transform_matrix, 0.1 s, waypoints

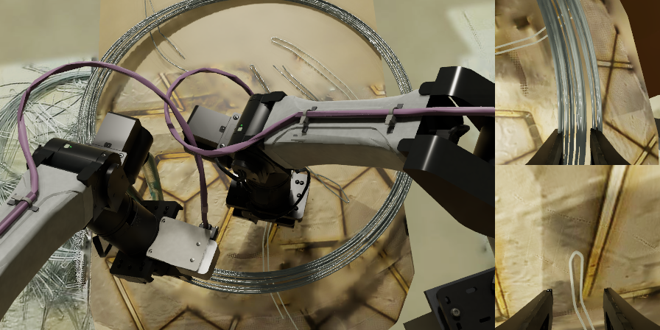R 205 -33 30, -17 10 -98, -52 -86 1, 31. L 163 94 90, -42 -33 -84, -80 58 17, 17. Camera 1 -1 852, 33 -3 -94, -31 -95 -8
right matrix: 0.839 -0.516 -0.171 0.205 -0.508 -0.856 0.095 -0.033 -0.196 0.007 -0.981 0.030; gripper: 0.031
left matrix: -0.435 -0.795 -0.422 0.163 -0.741 0.582 -0.334 0.094 0.512 0.168 -0.843 0.090; gripper: 0.017

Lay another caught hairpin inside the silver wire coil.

right matrix: 0.828 -0.531 -0.179 0.203 -0.522 -0.847 0.098 -0.030 -0.203 0.012 -0.979 0.011; gripper: 0.032
left matrix: -0.435 -0.798 -0.418 0.163 -0.739 0.581 -0.341 0.095 0.515 0.161 -0.842 0.089; gripper: 0.011
